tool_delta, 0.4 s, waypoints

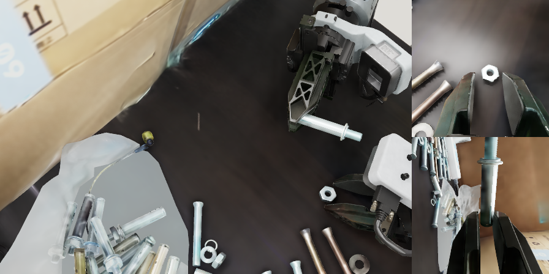R 86 462 259, -40 1 -92, -14 -99 5, 10. L 142 549 212, -71 60 37, 45 -2 89, 25. Camera 562, 0 89 46, 100 0 0

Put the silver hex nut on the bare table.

R500500500500500500490 L501496500500500500499
